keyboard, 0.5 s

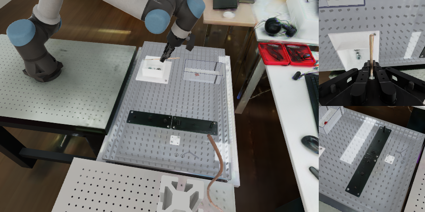R 17 617 779, -42 91 6, -20 -3 -98, 5. Camera 751, 0 78 62, 100 0 0

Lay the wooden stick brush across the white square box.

> a13 f48 w18 i1 j2 x5
